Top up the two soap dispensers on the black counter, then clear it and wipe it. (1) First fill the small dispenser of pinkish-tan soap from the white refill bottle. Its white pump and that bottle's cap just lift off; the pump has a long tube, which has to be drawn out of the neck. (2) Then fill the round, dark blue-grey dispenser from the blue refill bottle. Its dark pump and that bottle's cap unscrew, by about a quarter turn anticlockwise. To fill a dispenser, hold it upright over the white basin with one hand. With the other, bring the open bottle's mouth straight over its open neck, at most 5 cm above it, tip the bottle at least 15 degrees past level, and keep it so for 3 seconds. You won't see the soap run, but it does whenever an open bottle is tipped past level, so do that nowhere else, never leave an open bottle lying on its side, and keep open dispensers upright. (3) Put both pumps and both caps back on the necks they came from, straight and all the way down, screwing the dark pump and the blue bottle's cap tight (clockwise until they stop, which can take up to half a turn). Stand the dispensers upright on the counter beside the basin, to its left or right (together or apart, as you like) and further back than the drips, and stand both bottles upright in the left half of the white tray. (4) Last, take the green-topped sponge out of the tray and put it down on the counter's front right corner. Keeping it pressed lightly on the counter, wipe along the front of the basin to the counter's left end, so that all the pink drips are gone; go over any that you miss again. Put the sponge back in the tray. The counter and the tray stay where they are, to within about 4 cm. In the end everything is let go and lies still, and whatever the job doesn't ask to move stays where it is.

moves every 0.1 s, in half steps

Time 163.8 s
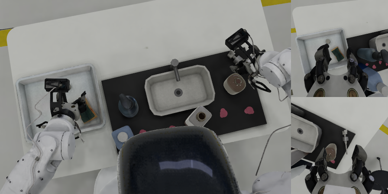C582 R584808324476591534579499561086e638723240 L446799294508572569600491498051e398743184

R502484484509504509500 L551492477504514496500
R502490480509504507500 L548490479504514496500
R500486478515506512500 L559486478508516497500
R503488468517506512500 L571484473508518497500
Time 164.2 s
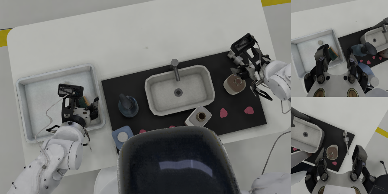C582 R584804321470584545582499557087e641715235 L458796290517568572599490487051e398743183

R503496474509504507500 L550492479504512498500
R503504468509504507508 L552490481504512496500
R503502468515506510508 L562486480508516497500
R509508455515506510505 L575482474509518495500
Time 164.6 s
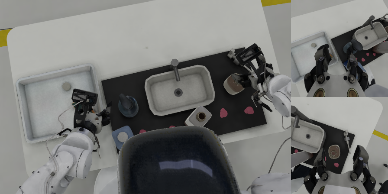C582 R584802316466576555584498554094e643707231 L469793287525564573597489477051e400744182

R506508466509504507500 L552490479504512496500
R508510465509506507505 L552490481504514496500
R506504464515508510505 L563484478508516497500
R507510452515506510500 L573480476509518495500
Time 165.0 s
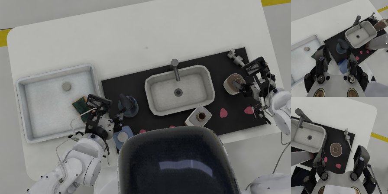C582 R585803310464567565587498549098e644702229 L481790283533560573593489466051e401746182

R504508464509504507500 L552488481504514496500
R506510466509504507500 L550488485506512497500
R506508466517506510500 L560484480508516497500
R507516456515508510500 L573482474509518495500
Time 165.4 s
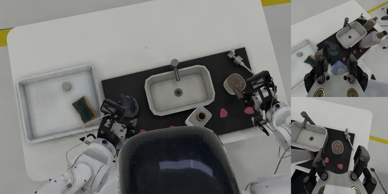C582 R586803304463556574589499545099e644702229 L492788279542555572589489456051e403749183

R504514466510506505500 L550486483506512497500
R503524470509504507500 L552486483506512497500
R503534470517506510500 L560482480508516497500
R506550460517506510500 L573482474509518495500
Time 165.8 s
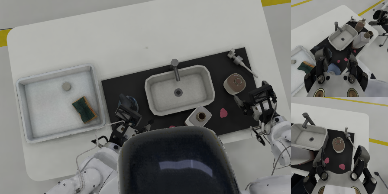C582 R587807299464545582591499541099e644708229 L504784275551550571584490447051e407752184

R503538470510504505500 L548488483506512497500
R504538478508504503500 L550494483506514497520
R502538482512504505500 L562494482508518497520
R503550474511504507500 L571494475508520497513
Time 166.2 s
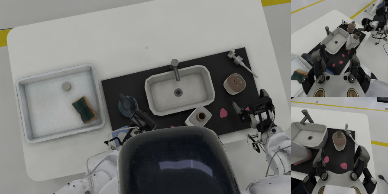C582 R588813296465537586592499538099e642717229 L513783272558545568578491439069e410755185

R502532484506502503500 L562516480510520497525
R499516490 L558540486511520495523
L547550489508518499515
L539556490508516499516
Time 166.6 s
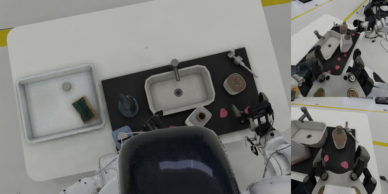C582 R588817294465535587593499537099e641722229 L526789268569537562568495427096e414758188

L535556494508516497514
L529558495506514499509
L523546496506512501500
L514530497502506500500
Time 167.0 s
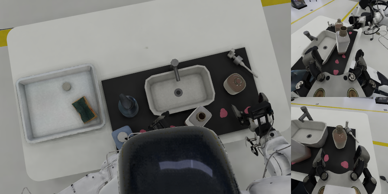C582 R588817293465535587593499538099e641722229 L532798267575534557561497421107e417761191

L512522499502506500500
L514520497504506498500
L510522497504506500500
L508520497
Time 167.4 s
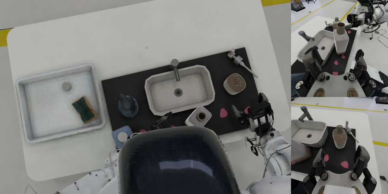C582 R588817293465535587593499538099e641722229 L534802267577532555558499419107e419762192

L508514499502504500500
L510512497
L508514499502504500500
L508514499
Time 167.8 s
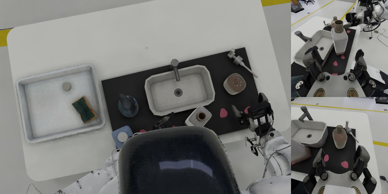C582 R588817293465535587593499538099e641722229 L536805267579531553556500417107e420762193

L504510500500502500500
L502504498
hold
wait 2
R489510527500500500493 L525510515500502500491
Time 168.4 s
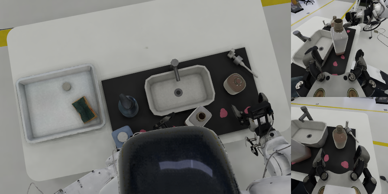C582 R588818294465535587593499538098e641723229 L537806267579531552555500417106e421763194

R478522552500500500493 L549520531500502500491
R483512546502500502495 L539512526500500500494
R485512547502500502484 L538514524500500500484
R480522556502500500484 L547522531500500500485
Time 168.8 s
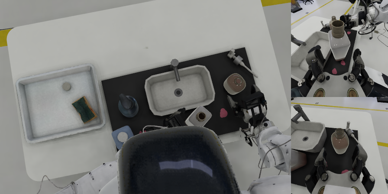C582 R584822303465536586593500538083e639728230 L545809273579531552555499417090e429766199

R483510544502500500490 L536512524502500500490
R491504529 L522508516
R493508525 L521510514
R494504519502500500460 L517504510500500500460
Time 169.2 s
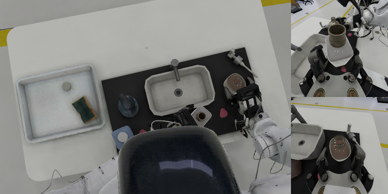C582 R581824309465535587593500538071e637732232 L551811276579531552555500417078e435768202

R497500510502500500460 L506500503500502500460
R502500502500500500460 L500500500500502500460
R502500502500500500460 L500500502500500500460
R502500502500500500460 L500500500500500500460
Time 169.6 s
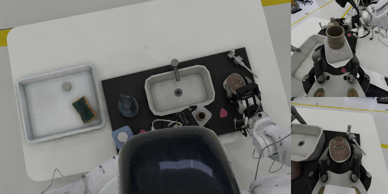C582 R581824309464535587593500538062e637732232 L551811276580531552554500416065e435768203

R502500502500500500460 L498502500500500500460
R500478502 L498478500
R496456502 L496456498
R475432507502492500490 L487424493
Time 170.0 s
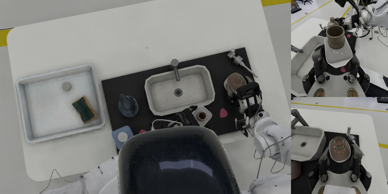C582 R580819309464536586592500539062e638729232 L550806276580532551554500416064e433767202

R458422514502486502490 L473410487
R438412520504482502490 L462400480
R423410520504478500490 L456394475
R417408521504476502490 L456398483504500498490
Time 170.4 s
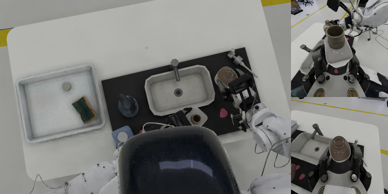C582 R567804312452536580586500551062e641721232 L543787272580532551554500416064e424764200

R419408524504476502490 L456404493508502501490
R428426519504476502490 L463434526515506506490
R433442509504478502490 L472454555523510508490
R457466506502486500490 L480476552519506506490
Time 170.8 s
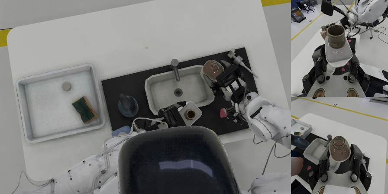C582 R554792314440536572577500564062e641718234 L537776277581529551550511414063e417761203

R469500491502486500490 L484484555519506506490
R472532477502482500490 L483488563521510510460
R477544473500484502490 L481486570523508510460
R477548471500486502490 L483484569523506508460
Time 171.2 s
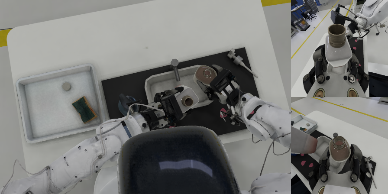C582 R549798310432535565569500572062e640722235 L534774288583527549543526413061e416758211

R475552467502484500490 L485488569525508509490
R476556463500484502490 L485484569523508508490
R463536466500484502490 L482484573523508510490
R449516468500484500490 L484482575525510511490
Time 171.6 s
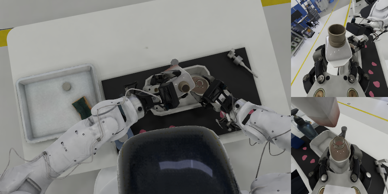C582 R543807303425535556560499580062e637729236 L531772300584525548535542416061e415755220

R447502472500484502490 L485484569523508508490
R450490479500486502490e492520497 L485486569523508508490
R450482483500488502490e492518497 L486488571525510511490
R455480485502492502490 L487490563521508508490
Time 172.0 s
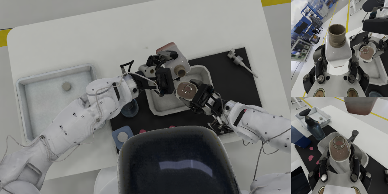C582 R533806298421536549552500585062e636732236 L528770314586523546526558423061e416752229

R475488491 L496516554519508508490
R492492499 L503542551519508508490
R498494502 L503534532510504505490
R498494502 L506540517506502503490
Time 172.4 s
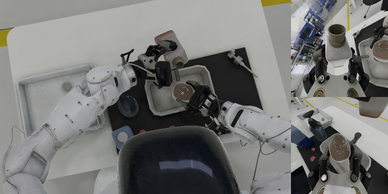C582 R531806298420535548551500586062e635733236 L528776322587522545520567428061e420750235

R498496502 L513548507506504503490
R498496502 L514558505
R500496502 L511544507504502502490
L510524505
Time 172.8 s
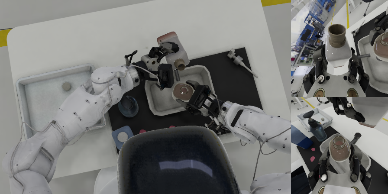C582 R531805298420535548552500586062e635733236 L530786323587523544517569429061e424752237

L508520503
L508518505
L506520503502500500490
L506514503
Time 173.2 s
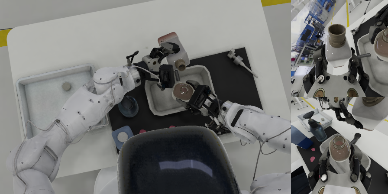C582 R531805298420535548552499586062e635733236 L530790324587522544517570430061e426752237

L506514501
L508514501502502500490
L506514501
L506512501
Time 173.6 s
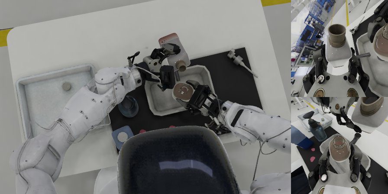C582 R531805298420535549552499586062e635733236 L531793324587522543517570431061e428753238

L504504500
hold
L504498500
L504498500
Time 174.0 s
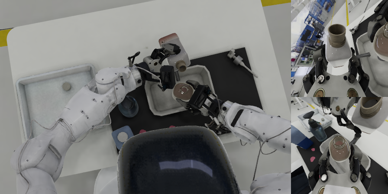C582 R531805298420535548552499586062e635733236 L531793324587522543517570431060e428753238

L502496500
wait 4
L500494496514500503490
L501488490526500505490
L502488482529502507490
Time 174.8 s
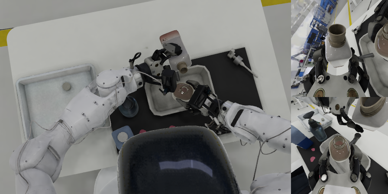C582 R531805298420535548552499586062e635733236 L532791323587518546515579440060e427753237

L500490480533502510490
L500486480535500508490
L500486478533500508490
L503486476533500510490
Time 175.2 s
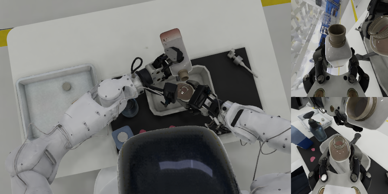C582 R531805298420535548552499586062e635733236 L532787320586511549509593463060e425753235

L502484480535500508490
L504484480533500508490
L502486480533500510490
L502482484535500508490
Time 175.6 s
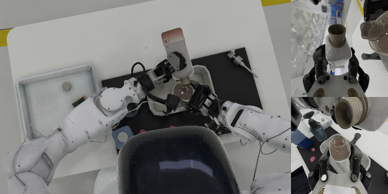C582 R531805298420535548552499586062e635733236 L533783316586503551503599489060e423753234

L501482490535500508490
L499482494533500510490
L499478494533498510490
L499476494535498508490
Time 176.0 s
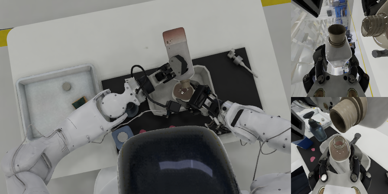C582 R531805298420535548552499586062e635733236 L533778315586495551496599515060e422752234

L501478492535500508490
L498484496529500507490
L498486498525500507490
L498494500514498503490
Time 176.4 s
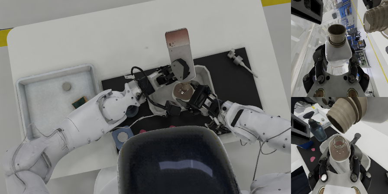C582 R531805298420535548552499586062e635733236 L534775313587489549492594534060e422752235

hold
hold
hold
hold
hold
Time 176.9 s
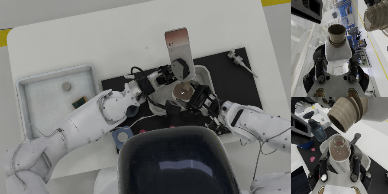C582 R531805298420535548552499586062e635733236 L534774313586489549492593536060e422752235

hold
hold
hold
hold
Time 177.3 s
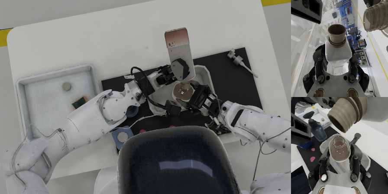C582 R531805298420535548552499586062e635733236 L534775313586489550492593536060e422752235

hold
hold
hold
hold
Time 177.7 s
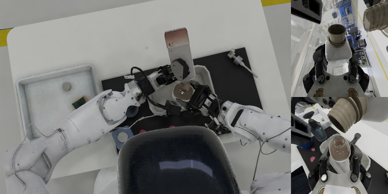C582 R531805298420535548552499586062e635733236 L534775313586489550492593536060e422752235

hold
hold
hold
hold
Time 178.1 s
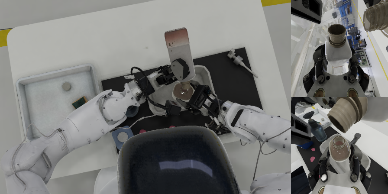C582 R531805298420535548552499586062e635733236 L534775313586489550492593536060e422752235

hold
hold
hold
hold
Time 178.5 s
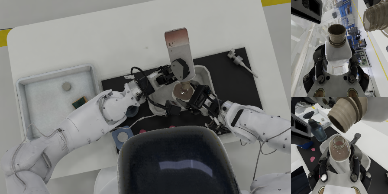C582 R531805298420535548552499586062e635733236 L534775313586489550492593536060e422752235

hold
hold
hold
hold
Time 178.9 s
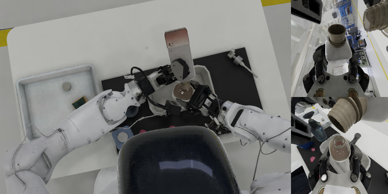C582 R531805298420535548552499586062e635733236 L534775313586489550492593536060e422752235

hold
hold
hold
hold
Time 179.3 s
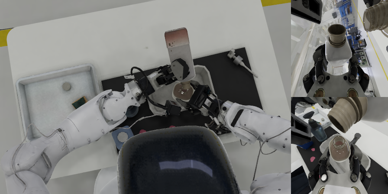C582 R531805298420535548552499586062e635733236 L534775313586489550492593536060e422752235

hold
L500508502488500497490
L497514506476500495490
L499520506469502493490
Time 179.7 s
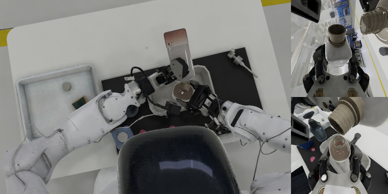C582 R531805298420535548552499586062e635733236 L533777314586493551494597524060e422752235

L497518508465500490490
L499520508463500490490
L501518506463500490490
L501518508465500490490
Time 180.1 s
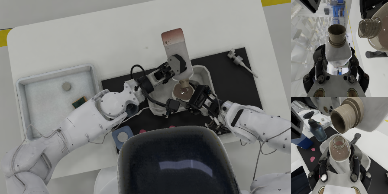C582 R531805298420535548552499586062e635733236 L533783315586502552500600497060e422752234

L501516508465500490490
L499516514463500490490
L498514518463500490490
R528490505500508500490 L498512518467500490490
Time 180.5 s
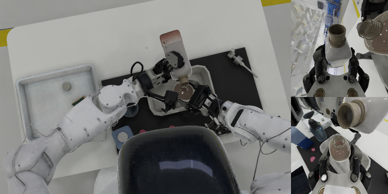C582 R532804298420535549552500585062e636732236 L532787317586511550506595469060e423752235

R555480510500516500490 L500510518469500491490
R550486507498514500490 L501504514479500492490
R547490511498514500490 L501502514483500494490
R558488520500518500490 L501504514479500494490
